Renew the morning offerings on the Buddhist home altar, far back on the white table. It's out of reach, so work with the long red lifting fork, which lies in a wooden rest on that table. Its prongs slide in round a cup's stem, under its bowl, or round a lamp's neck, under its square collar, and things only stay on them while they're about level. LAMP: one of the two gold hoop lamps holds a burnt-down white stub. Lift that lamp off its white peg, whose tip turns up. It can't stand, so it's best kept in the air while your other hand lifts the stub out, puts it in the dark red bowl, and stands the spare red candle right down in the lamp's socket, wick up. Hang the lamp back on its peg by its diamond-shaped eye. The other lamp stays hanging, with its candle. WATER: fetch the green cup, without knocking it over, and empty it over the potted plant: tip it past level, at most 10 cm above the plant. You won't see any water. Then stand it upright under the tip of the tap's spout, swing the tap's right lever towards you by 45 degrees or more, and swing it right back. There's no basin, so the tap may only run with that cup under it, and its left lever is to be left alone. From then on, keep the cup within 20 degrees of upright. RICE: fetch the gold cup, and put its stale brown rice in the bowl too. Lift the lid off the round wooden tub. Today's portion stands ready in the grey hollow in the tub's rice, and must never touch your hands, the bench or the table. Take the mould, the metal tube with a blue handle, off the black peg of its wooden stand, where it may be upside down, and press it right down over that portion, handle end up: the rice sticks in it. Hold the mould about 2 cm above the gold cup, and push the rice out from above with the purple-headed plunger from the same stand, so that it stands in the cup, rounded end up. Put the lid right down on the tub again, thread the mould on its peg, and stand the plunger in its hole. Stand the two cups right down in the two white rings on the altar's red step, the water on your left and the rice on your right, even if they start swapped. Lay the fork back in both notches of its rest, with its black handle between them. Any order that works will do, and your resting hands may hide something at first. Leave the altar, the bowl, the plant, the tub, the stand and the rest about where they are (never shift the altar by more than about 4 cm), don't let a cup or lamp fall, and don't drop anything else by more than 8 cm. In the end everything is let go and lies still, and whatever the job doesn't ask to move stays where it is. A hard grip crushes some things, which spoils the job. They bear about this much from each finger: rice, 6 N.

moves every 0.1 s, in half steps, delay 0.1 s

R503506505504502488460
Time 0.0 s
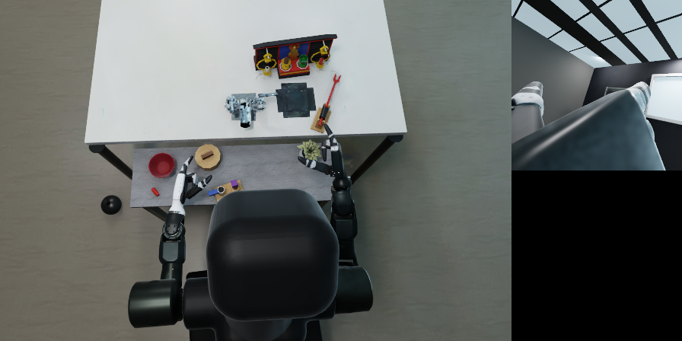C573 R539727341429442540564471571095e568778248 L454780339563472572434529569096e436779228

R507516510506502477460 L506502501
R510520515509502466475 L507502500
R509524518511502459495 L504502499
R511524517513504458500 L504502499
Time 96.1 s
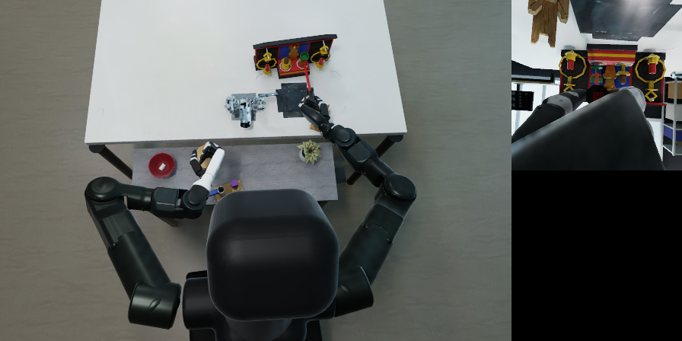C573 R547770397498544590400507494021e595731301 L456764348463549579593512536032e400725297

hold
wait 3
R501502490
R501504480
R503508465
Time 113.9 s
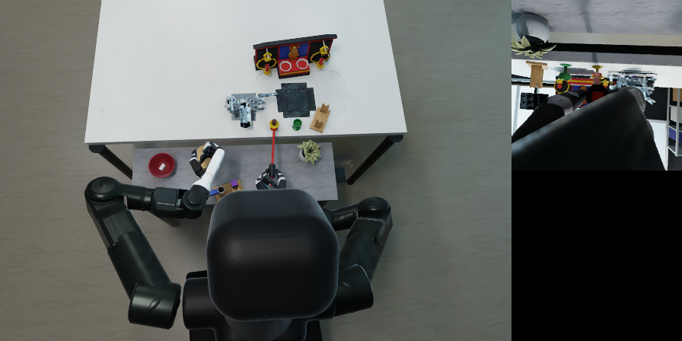C573 R513782334508544589400507505021e586752290 L456764348463549579593512536033e400725297

R496516493
R496510493
R494504494
R495504496
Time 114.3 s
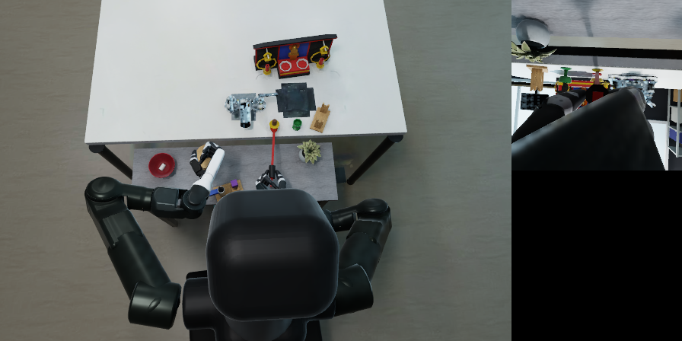C573 R513784334508544589400507505021e586753289 L456764348463549579593512536033e400725297

R495504496
R495502496
R497502495
hold
hold
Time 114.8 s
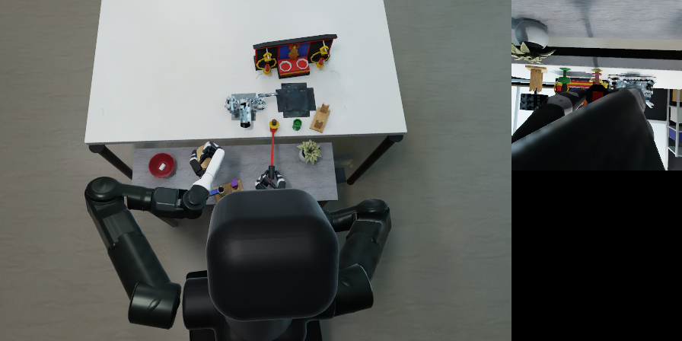C573 R513784333507544589400507505021e586753289 L456764348463549579593512536033e400725297

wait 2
R500498493500500500490
R500498486
R500500481
R500500481
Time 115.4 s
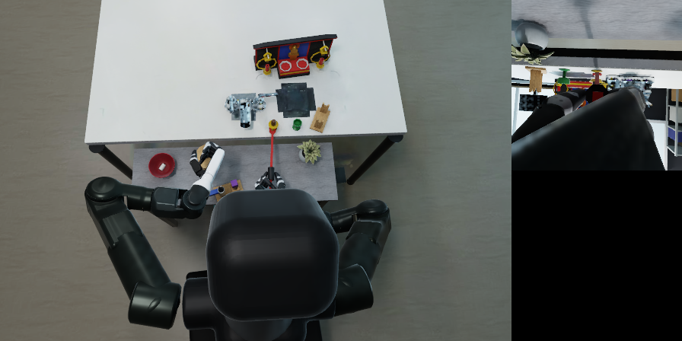C573 R512784331506545589400506504021e586754288 L456764348463549579593512536033e400725297

R501502480
R501502480
R501502476
R501500473
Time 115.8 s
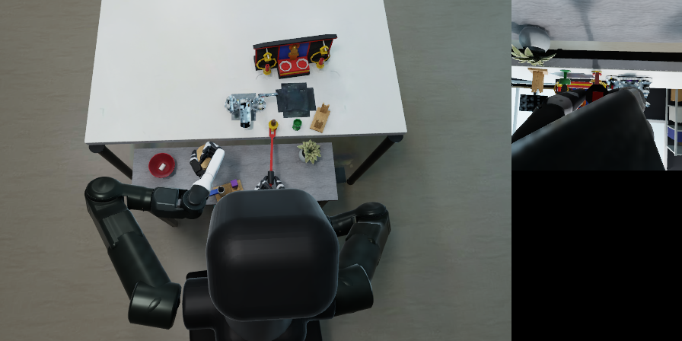C573 R512784328507545589400506504021e586756286 L456764348463549579593512536033e400725297

R502496463e503522467
R505494453e505524461
R525480472499502498490
R543464500499504498490
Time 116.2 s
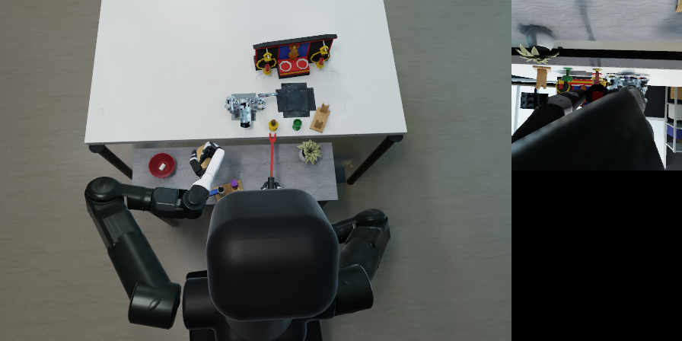C573 R513783320506545589400506503021e588757283 L456764348463549579593512536033e400725297

R572442537501508497490
R590432554502508496490
R588436555504506495490
R582448552504506495490
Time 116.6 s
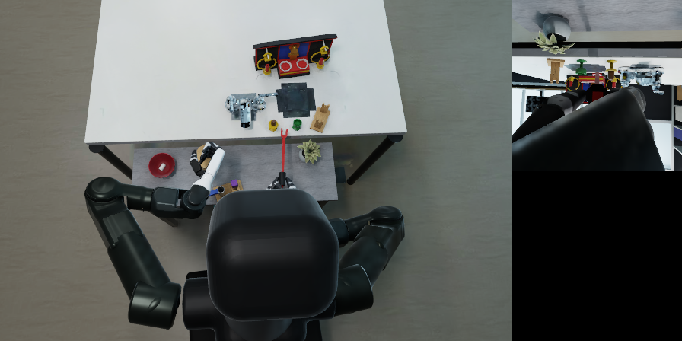C573 R525772327509546588400505507021e597748284 L456764348463549579593512536033e400725297

R575456549504508495490
R553468534504506495490
R551472534504506495490
R555476540502506499490
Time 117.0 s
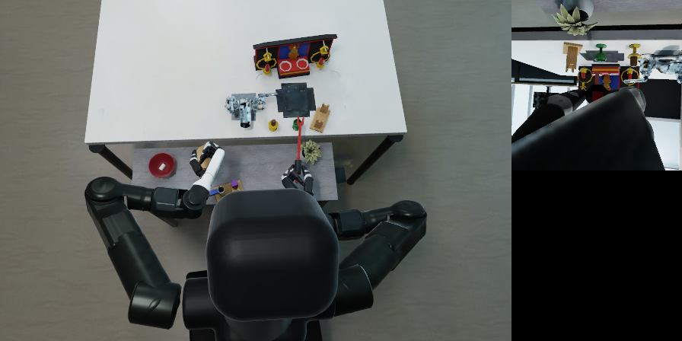C573 R534767334512546588401506510021e606737285 L456764348463549579593512536033e400725297

R567470552503508498490
R554478539503508493490
R552478543504508495490
R552480550503508498490
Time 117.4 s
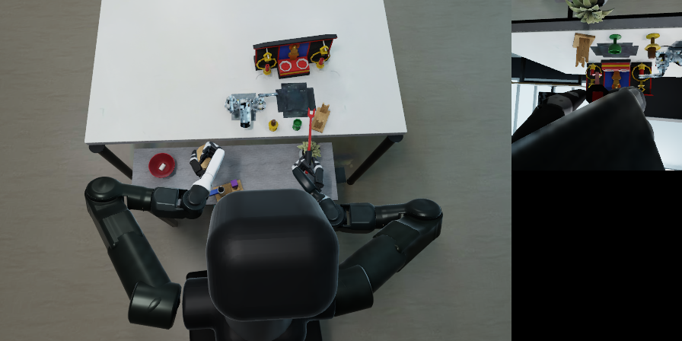C573 R542763341514546588401506513021e611729284 L456764348463549579593512536033e400725297

R565476560502510496490
R548482540502508496490
R546478544505508497490
R547482553502508499490
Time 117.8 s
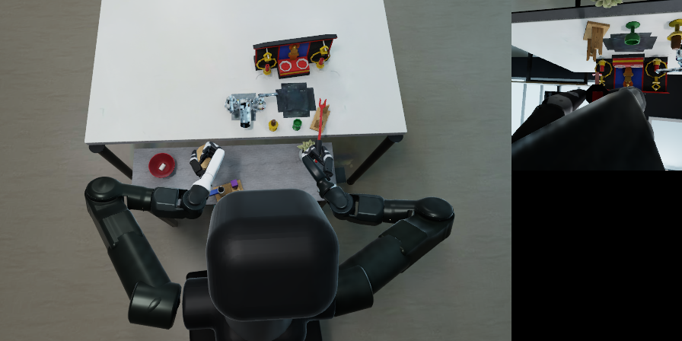C573 R550761349517545588402506517021e614723284 L456764348463549579593512536033e400725297

R555478567501510497490
R542478549503508498490
R536482551503508498490
R537492560502508499490
